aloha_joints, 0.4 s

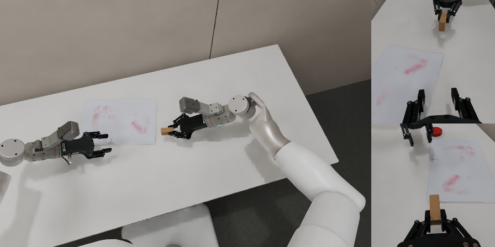R joints 37 47 -52 -74 34 -1 60, 453 -135 89, 14 86 -50, 99 -16 0, 16. L joints -39 46 50 -75 -32 5 -61, 462 95 88, 9 -86 -50, -99 -10 1, 46. Camera 148 -105 827, 39 -10 -91, -25 -97 0
[-0.674, 0.802, 0.878, -1.309, -0.564, 0.083, -1.072, 0.64, 0.650, 0.826, -0.904, -1.298, 0.596, -0.015, 1.043, 0.23]

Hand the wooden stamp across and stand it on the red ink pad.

[-0.720, 0.719, 0.921, -1.318, -0.528, 0.108, -1.099, 0.63, 0.719, 0.731, -0.949, -1.285, 0.546, 0.009, 1.092, 0.01]
